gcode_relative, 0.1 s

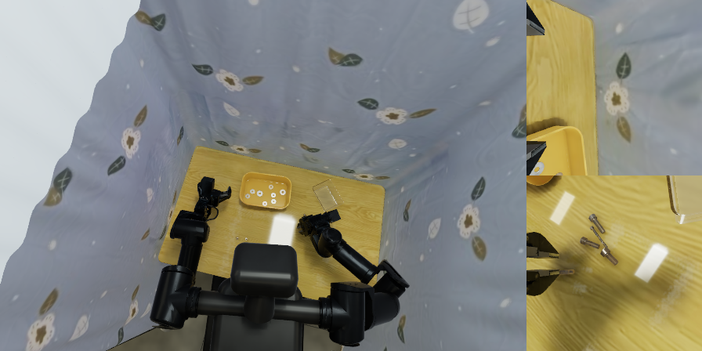R 308 -173 39, -1 20 -98, -91 -41 -7, 14. L 458 219 161, 80 -15 -58, -18 -98 1, 107. Camera 64 6 1420, 34 1 -94, 8 -100 2

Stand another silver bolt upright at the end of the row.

T1 G91 G1 X-1.5 Y-2.7 Z-0.1 A-1.1 B0.8 C-0.3 S15.1
